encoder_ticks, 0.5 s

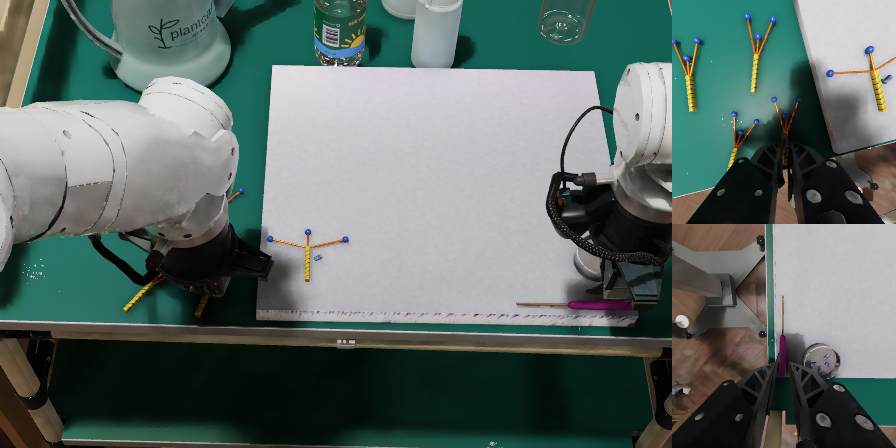R joints -7 -54 -11 -61 10 23 71, 517 -236 56, 0 0 -100, 100 2 0, 18. L joints -10 -78 62 -63 -151 41 10, 515 158 16, 7 -2 -100, -27 -96 0, 4. Camera 26 14 870, 56 1 -83, 4 -100 1
1970,1432,1918,1351,2157,2311,2858,18,1930,1158,2754,1327,328,2517,2163,4

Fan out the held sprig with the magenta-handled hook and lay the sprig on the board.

1948,1422,1918,1370,2158,2304,2839,18,1845,1208,2754,1201,336,2439,2176,0
